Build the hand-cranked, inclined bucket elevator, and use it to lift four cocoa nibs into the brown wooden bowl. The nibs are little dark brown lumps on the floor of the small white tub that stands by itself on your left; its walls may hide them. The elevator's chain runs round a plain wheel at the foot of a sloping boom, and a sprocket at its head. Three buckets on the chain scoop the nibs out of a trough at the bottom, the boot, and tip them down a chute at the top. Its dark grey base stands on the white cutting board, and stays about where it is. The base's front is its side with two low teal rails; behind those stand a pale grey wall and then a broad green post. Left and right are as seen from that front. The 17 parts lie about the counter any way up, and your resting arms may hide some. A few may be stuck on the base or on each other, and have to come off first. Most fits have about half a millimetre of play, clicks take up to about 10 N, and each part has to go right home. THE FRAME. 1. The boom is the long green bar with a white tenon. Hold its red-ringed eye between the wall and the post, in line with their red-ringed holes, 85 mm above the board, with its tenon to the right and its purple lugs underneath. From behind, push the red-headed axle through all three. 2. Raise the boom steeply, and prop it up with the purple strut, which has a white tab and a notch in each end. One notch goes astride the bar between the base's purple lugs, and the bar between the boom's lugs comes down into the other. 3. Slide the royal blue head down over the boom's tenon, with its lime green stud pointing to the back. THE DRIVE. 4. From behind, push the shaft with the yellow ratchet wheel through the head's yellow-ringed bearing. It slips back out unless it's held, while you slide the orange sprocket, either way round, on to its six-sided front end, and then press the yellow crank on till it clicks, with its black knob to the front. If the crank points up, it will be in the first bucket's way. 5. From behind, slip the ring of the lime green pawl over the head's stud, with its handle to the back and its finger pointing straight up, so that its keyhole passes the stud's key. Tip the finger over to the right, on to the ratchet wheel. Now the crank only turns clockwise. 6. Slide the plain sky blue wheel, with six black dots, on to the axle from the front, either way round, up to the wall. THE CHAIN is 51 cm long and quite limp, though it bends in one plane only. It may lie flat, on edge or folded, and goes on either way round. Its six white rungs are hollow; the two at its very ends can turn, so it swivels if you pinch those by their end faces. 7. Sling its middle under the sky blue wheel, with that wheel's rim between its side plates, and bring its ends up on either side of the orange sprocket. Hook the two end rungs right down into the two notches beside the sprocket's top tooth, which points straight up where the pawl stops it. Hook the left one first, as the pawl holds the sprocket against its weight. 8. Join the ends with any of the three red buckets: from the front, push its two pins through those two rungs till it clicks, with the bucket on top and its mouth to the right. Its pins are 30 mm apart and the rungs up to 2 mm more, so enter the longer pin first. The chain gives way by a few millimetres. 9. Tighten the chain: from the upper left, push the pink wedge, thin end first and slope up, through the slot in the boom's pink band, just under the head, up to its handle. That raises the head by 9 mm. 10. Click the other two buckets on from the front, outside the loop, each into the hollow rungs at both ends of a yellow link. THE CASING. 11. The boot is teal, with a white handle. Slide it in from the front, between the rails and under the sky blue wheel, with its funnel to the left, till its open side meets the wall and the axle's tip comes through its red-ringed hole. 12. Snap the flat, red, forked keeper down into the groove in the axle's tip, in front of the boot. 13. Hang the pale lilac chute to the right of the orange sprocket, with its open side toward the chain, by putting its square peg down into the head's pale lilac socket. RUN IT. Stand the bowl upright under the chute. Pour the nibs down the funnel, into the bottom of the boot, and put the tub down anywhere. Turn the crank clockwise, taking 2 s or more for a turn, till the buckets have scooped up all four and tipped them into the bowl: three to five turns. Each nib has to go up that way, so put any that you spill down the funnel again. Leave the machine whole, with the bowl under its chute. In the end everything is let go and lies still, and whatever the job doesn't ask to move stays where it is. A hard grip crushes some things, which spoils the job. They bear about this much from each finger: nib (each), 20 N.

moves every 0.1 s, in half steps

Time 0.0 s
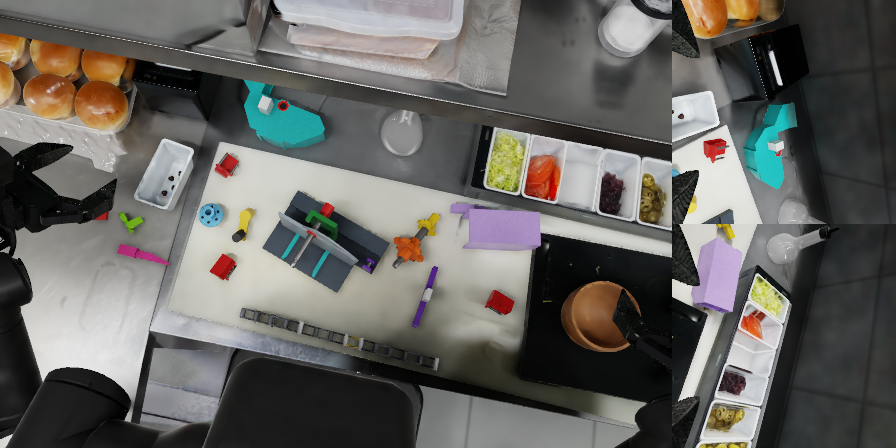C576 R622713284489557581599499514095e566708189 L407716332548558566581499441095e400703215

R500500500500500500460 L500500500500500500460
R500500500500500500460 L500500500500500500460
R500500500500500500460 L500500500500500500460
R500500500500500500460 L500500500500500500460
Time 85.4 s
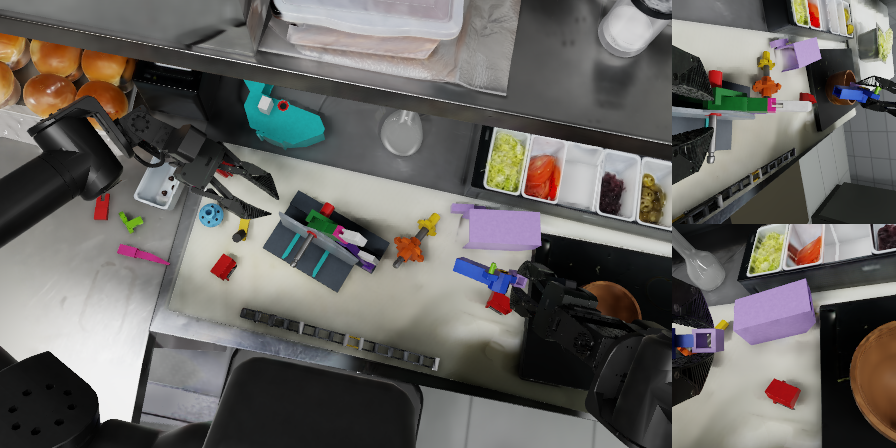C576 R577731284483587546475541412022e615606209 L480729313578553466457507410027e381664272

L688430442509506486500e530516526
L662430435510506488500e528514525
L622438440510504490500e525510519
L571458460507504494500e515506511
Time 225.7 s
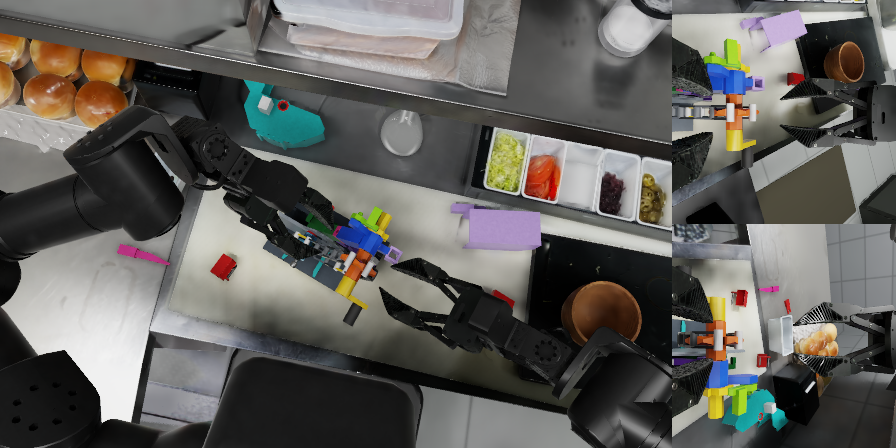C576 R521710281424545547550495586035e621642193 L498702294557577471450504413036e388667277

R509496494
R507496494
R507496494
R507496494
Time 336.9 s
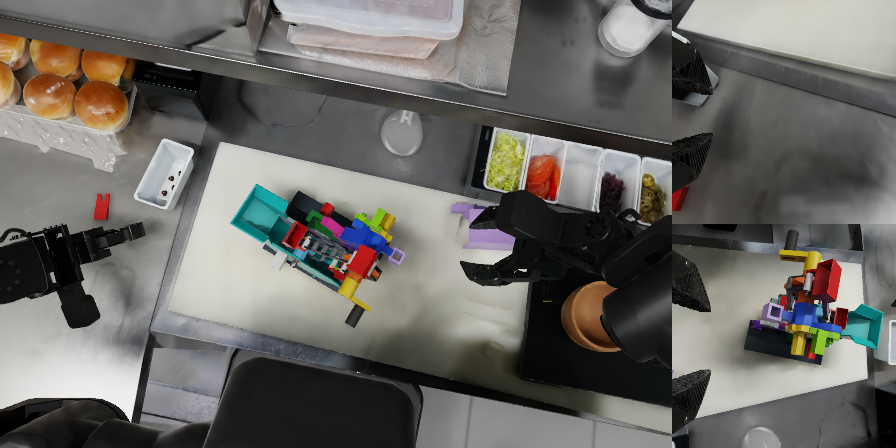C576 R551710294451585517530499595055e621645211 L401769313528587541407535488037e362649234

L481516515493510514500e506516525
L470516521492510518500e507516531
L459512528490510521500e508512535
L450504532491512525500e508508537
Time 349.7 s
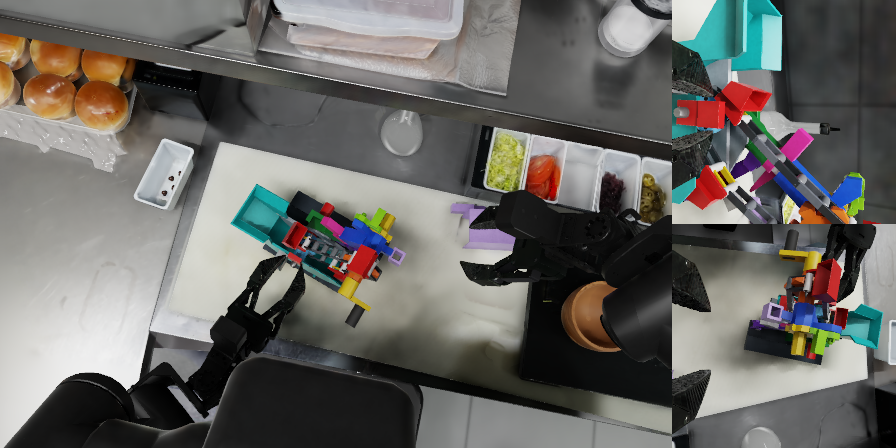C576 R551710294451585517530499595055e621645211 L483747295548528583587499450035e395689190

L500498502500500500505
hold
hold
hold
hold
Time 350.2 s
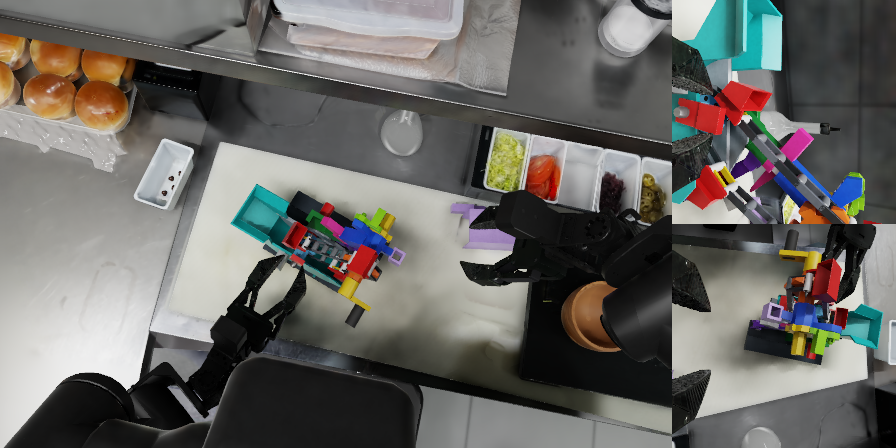C576 R551710294451585517530499595055e621645211 L483747295548528583587499450037e395689190

R500500500500500500526 L495498495
R500500500500500500526 L493496489
R500500500500500500521 L491496486
R500500500500500500508 L491496488
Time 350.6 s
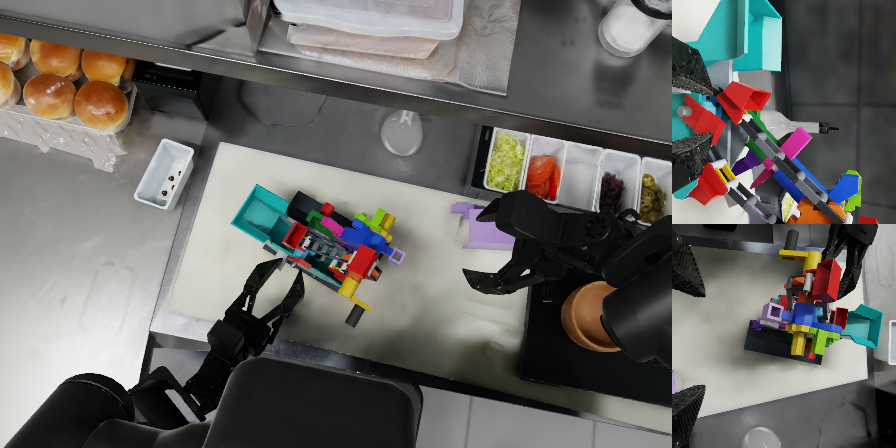C576 R551710294451585517530499595080e621645211 L482746293548528583587498450037e394687189

L492498490
L492498492
L494498491
L494498491
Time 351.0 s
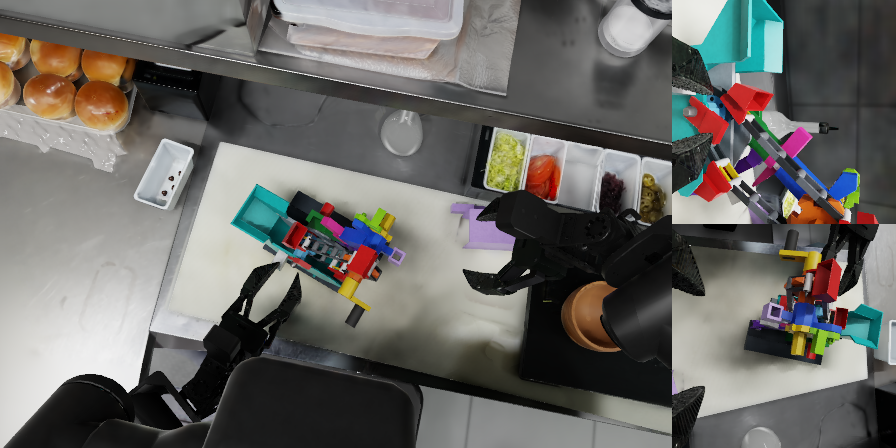C576 R551710294451585517530499595081e621645211 L481746291548528583587498450037e393686188

L494498491
L494498493
L494498493
L492496493
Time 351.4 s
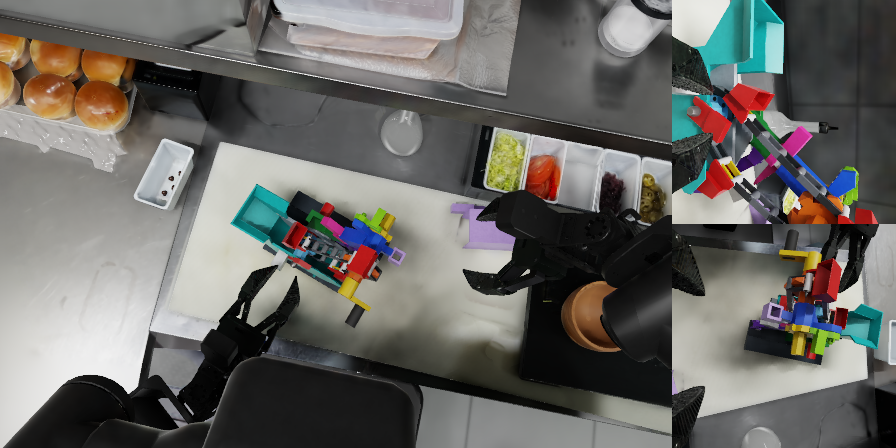C576 R551710294451585517530499595081e621645211 L480745289548528583587498450037e393685187

L492496492
L494498491
L494498491
L494498493
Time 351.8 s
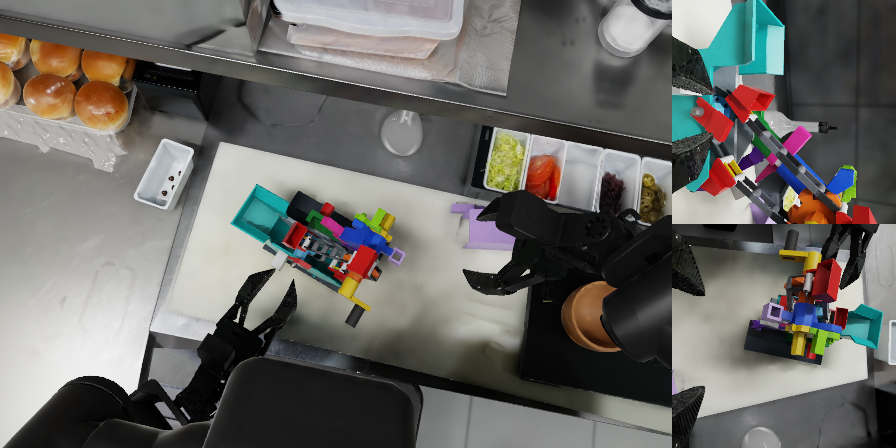C576 R551710294451585517530499595081e621645211 L479745288548528583587498450037e392683187

L495498497
hold
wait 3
L493504495500504500500e493496504
L479512486497512497500e476484511
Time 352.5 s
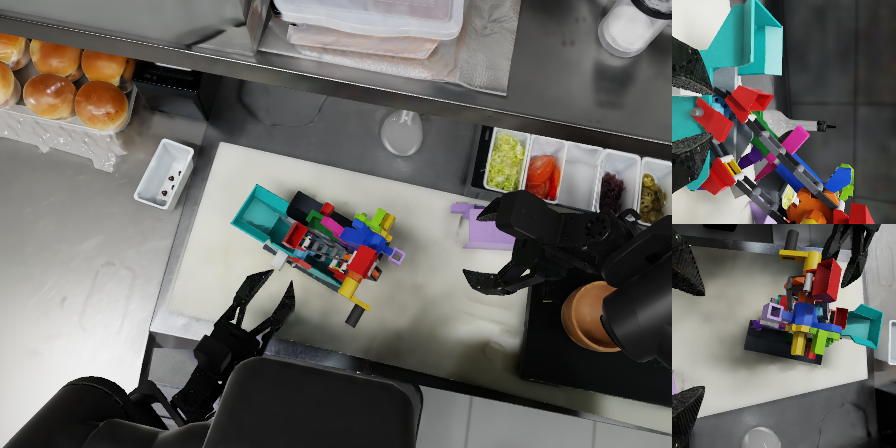C576 R551710294451585517530499595081e621645211 L478744287551527582585497448037e389681187

L454522479495520495500e456470522
L426518480496526493500e440458534
L404500484500530492500e432448546
L391482498507532494500e432444554
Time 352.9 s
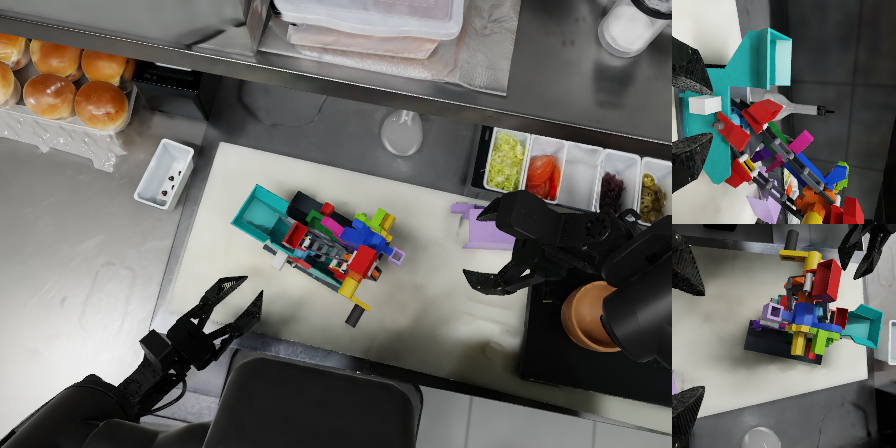C576 R551710294451585517530499595081e621645211 L464744284568523570573491432037e379673194

L390462510511530495500e440444560
L402452518514526499500e449450558
L424452517514522499500e463460547
L454468512508514500500e480476531
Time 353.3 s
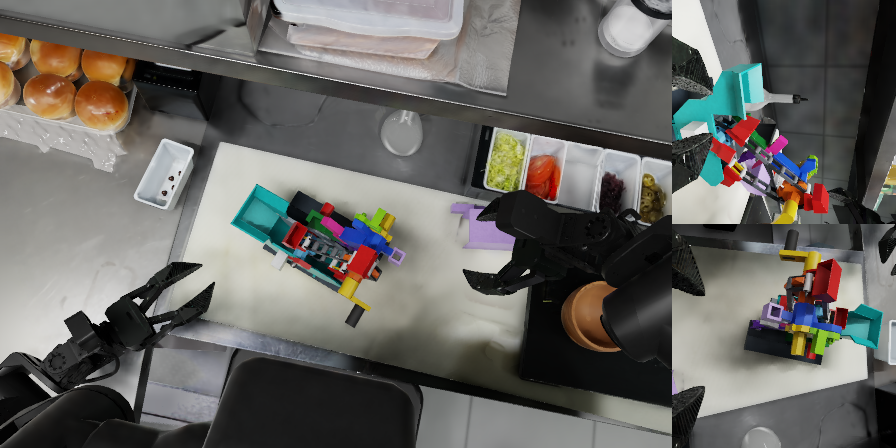C576 R551710294451585517530499595081e621645211 L447734287580514559560495420037e369665204

L479492505502506502500e492490512
L496500499
hold
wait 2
R503506503e498504502
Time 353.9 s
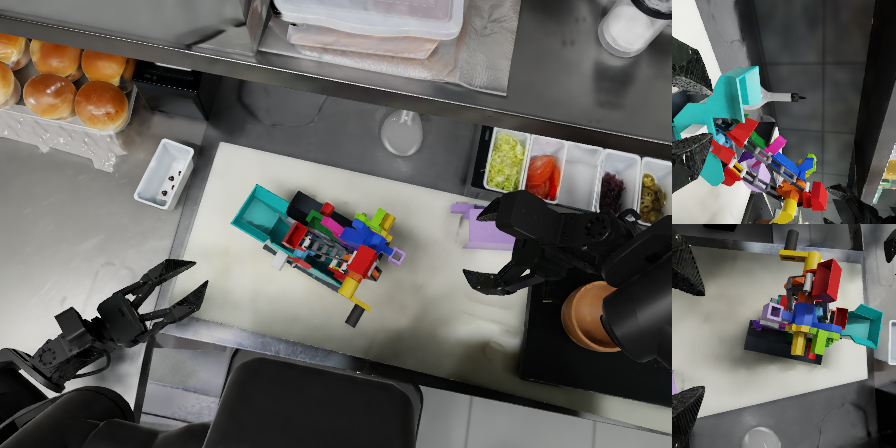C576 R552710294451585517530498595081e620646211 L446733287581514557558496419037e369664206

R507522515500494500500e497514513
R512548526498486498500e492528526
R520580524493482495500e486540538
R525606513488476492500e482550541
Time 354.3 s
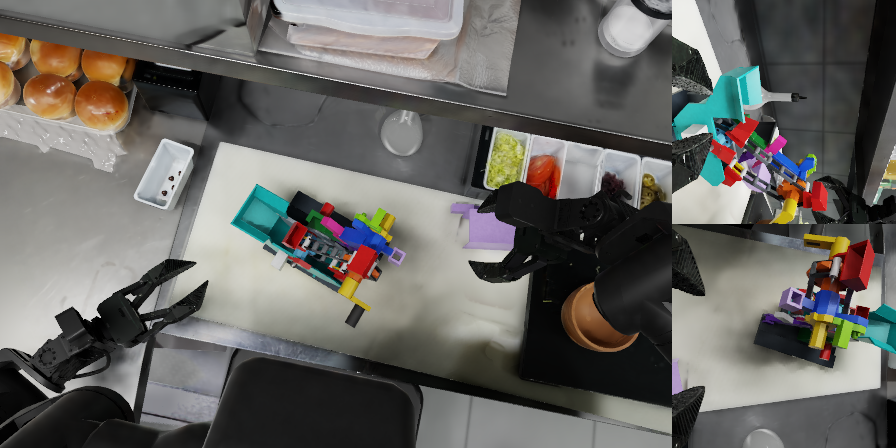C576 R556721299452587510520499598081e619651216 L446733287581514557558496419037e369664206

R534624495485472487500e478554542
R538632475480470482500e476554538
R538624461479470480500e475548534
R532600458482474484500e479538525
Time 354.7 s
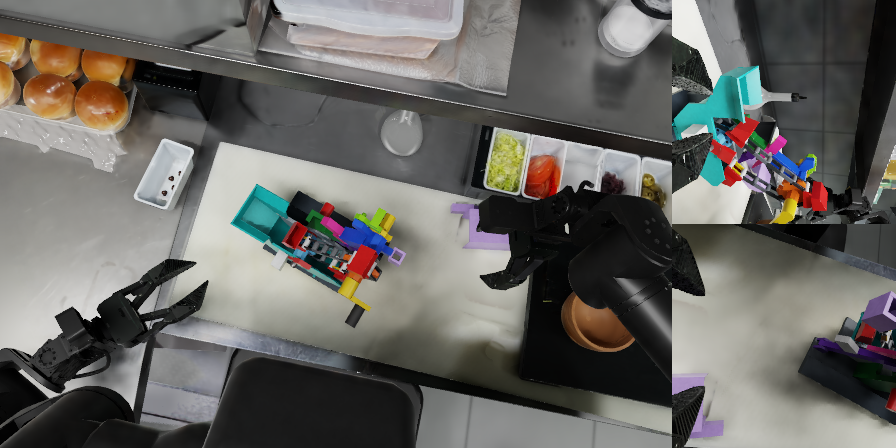C576 R565745294464593491499510600081e614660223 L446733287581514557558496419037e369664206

R522564469486484491500e487524513
R507528486493494497500e493512508
R499506496
hold
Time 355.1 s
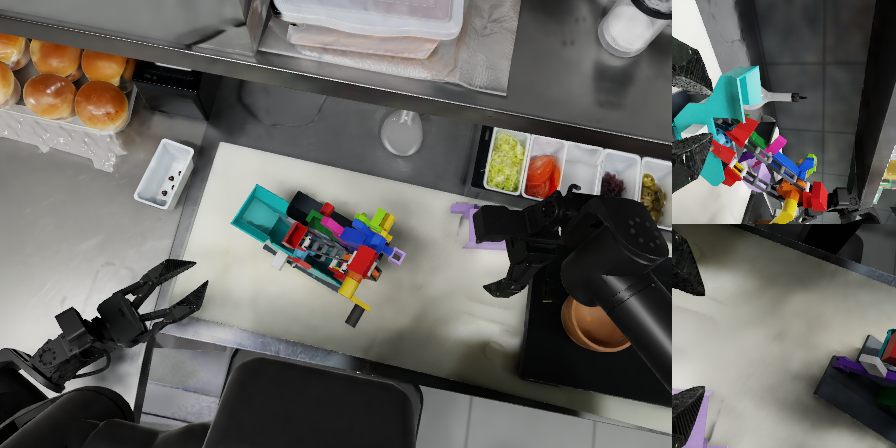C576 R566750291467593485495514599081e613663224 L446733287581514557558496419037e369664206

hold
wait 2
R504506518503502497500e495508505
R511518559511504493500e480530519
R513534597519508492500e462556531
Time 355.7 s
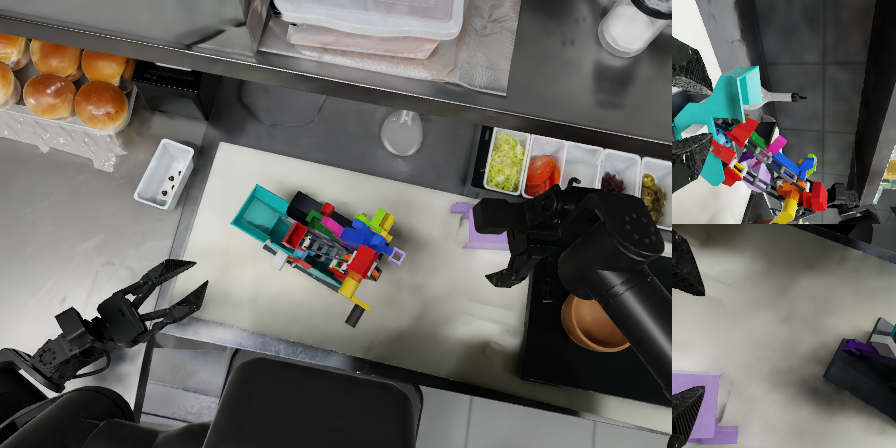C576 R569753300471595491497508600081e610666226 L446733287581514557558496419037e369664206

R513544604519512492500e450570532
R508550580513514495500e448566524
R500540545506510499500e462548515
R495520515e482522504
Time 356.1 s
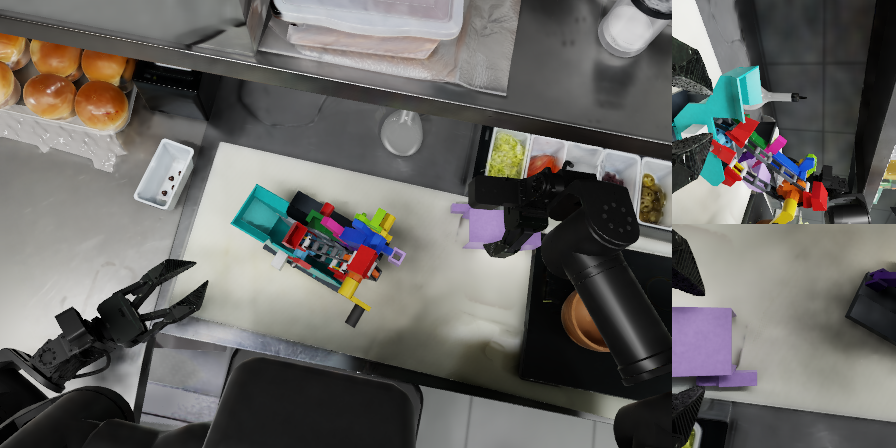C576 R572760314475597501505500600081e603677231 L446733287581514557558496419037e369664206

R495504503
hold
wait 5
R496512499
R494524499500500502500
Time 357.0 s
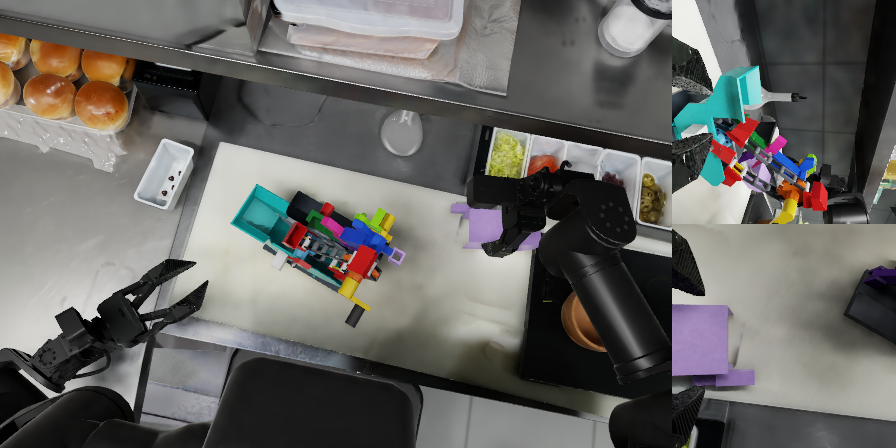C576 R571762314474597502505500600081e602678231 L446733287581514557558496419037e369664206

R494522499
R495520497
R492520500
R493522497
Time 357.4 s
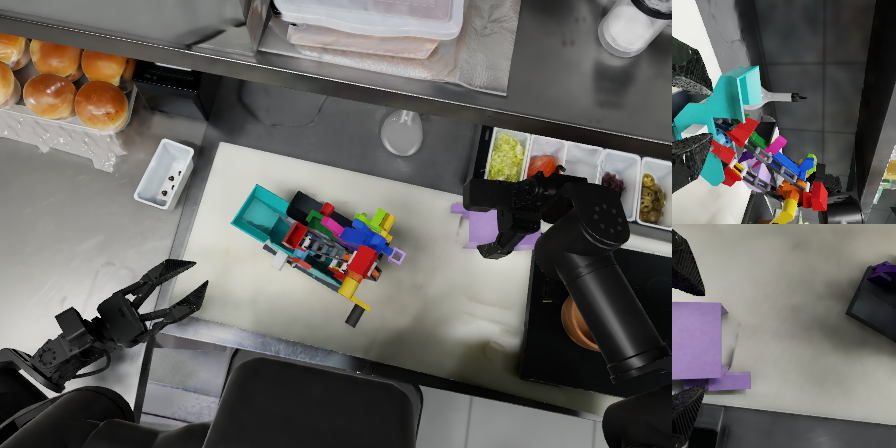C576 R570766314474596502505500600081e600679231 L446733287581514557558496419037e369664206

R496516499
R498512500
R498506500502500502471
R498502500502498502471
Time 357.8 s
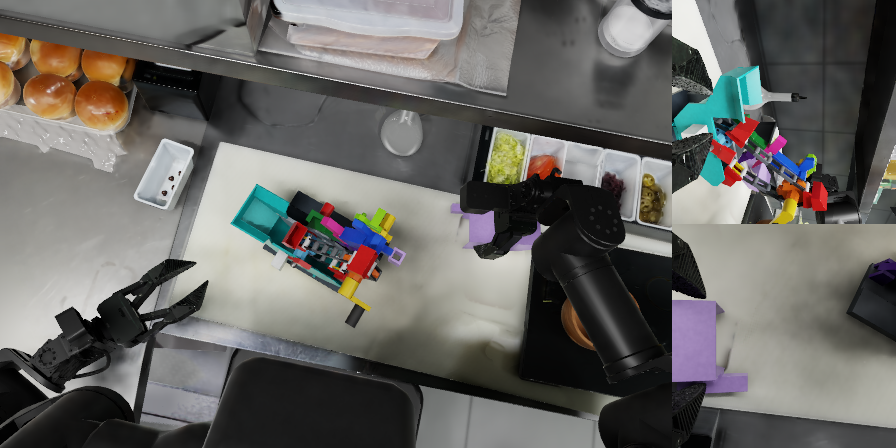C576 R569768314473596502505499600072e600680232 L446733287581514557558496419037e369664206

R500500500500500500475
R502500502500500500486
R502500500500500500486
R500500500500500500486
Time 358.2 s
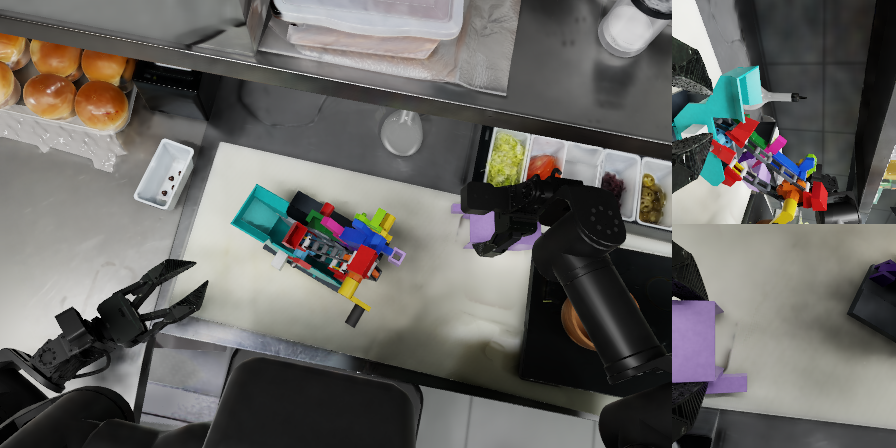C576 R570768314473596502504499600067e600680231 L446733287581514557558496419037e369664206

R500488500
R500476500
R502468502
R503466503
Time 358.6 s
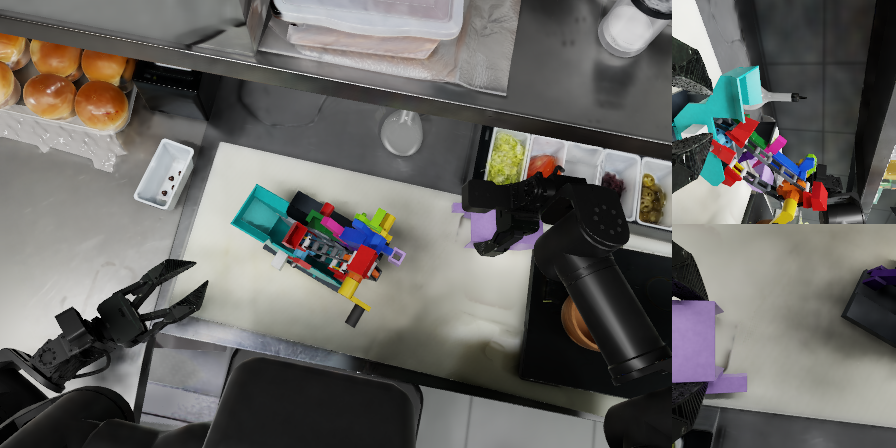C576 R569764313473596502504500600067e601679231 L446733287581514557558496419037e369664206

R503466503
R500468502
R502482502
R502492502
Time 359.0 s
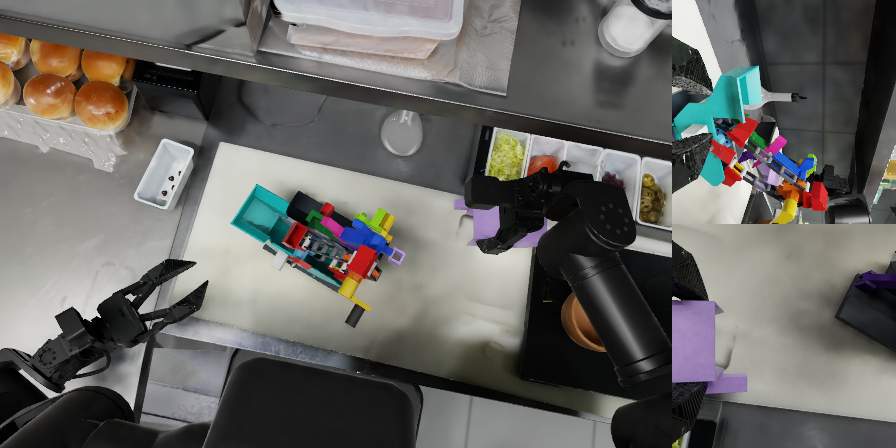C576 R569759314473596502504499600067e602677230 L446733287581514557558496419037e369664206

hold
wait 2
R497490495501502506490
R491484486505504513490
R491484479505504515490
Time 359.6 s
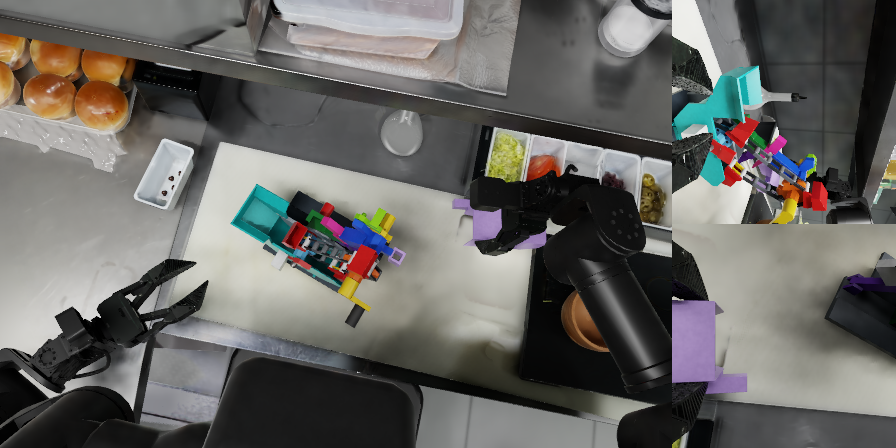C576 R568757312467594504506498600067e604677227 L446733287581514557558496419037e369664206

R490486475505504515490
R494490483505502511490
R494490483503502512490
R490486482503504514490
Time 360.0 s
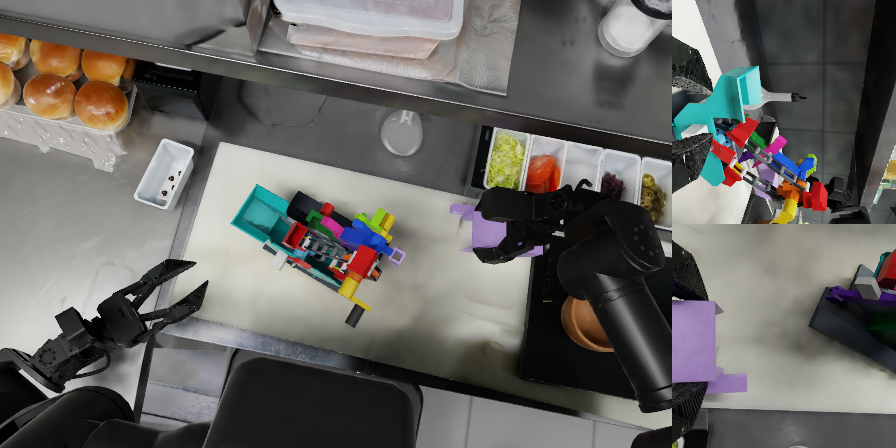C576 R566754309458591508509496600067e607676221 L446733287581514557558496419037e369664206

R491484479505504515490
R491484477505504515490
R496490480503504512490
R494490481503502512490
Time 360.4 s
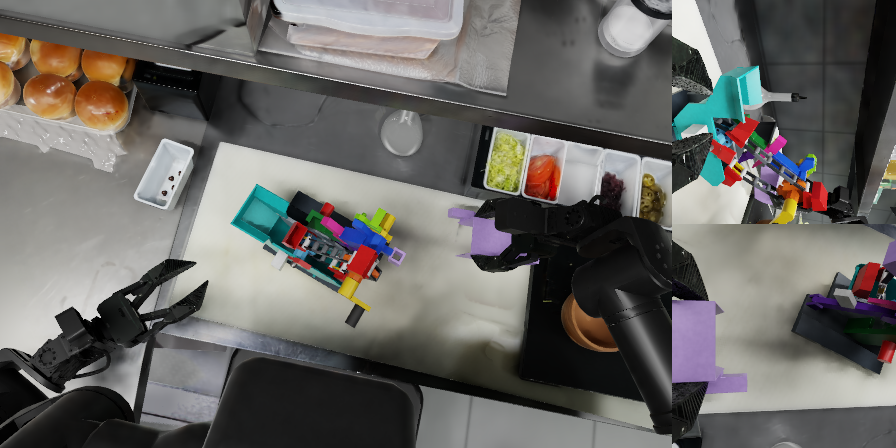C576 R564750305450586512512494599067e610674215 L446733287581514557558496419037e369664206

R490486482505502513490
R489484480505504515490
R491484477505504515490
R496492480503502512490
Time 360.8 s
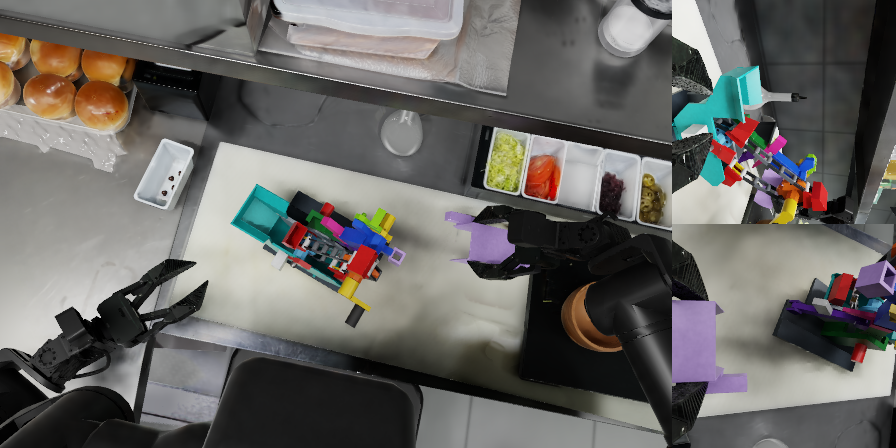C576 R561746302441579516515491599067e612673209 L446733287581514557558496419037e369664206

R494492481503502512490
R490486482503504514490
R491484477503504516490
R491484477505504515490
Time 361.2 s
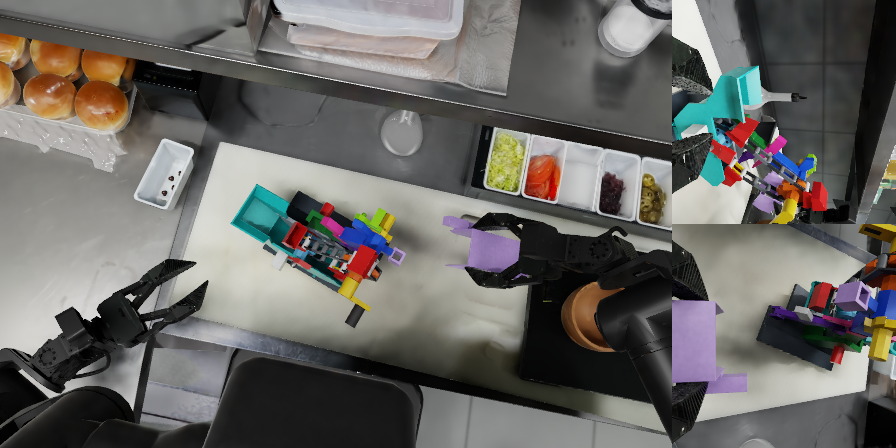C576 R559743299434572520518490598067e613671205 L446733287581514557558496419037e369664206

R496492480502504510490
R494492481502504510490
R490484482505504515490
R489484476503504516490
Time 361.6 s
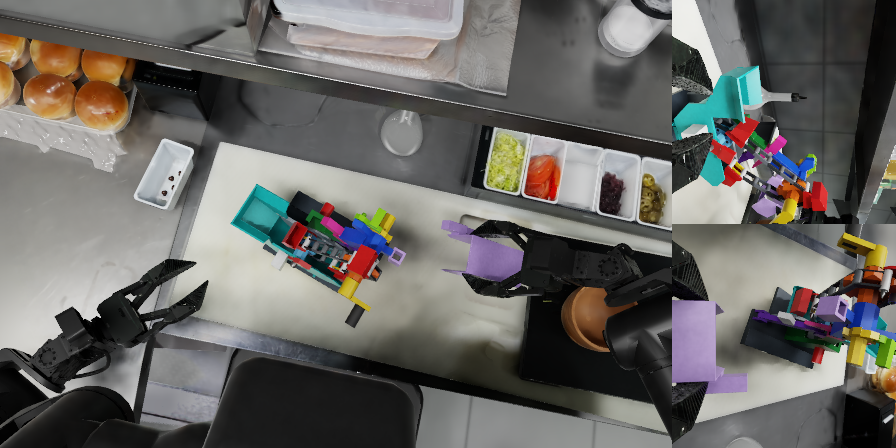C576 R557739295428565524522489597067e614668200 L446733287581514557558496419037e369664206

R490488475503504516490
R492490481503502512490
R496492482503504512490
R492486483505504513490
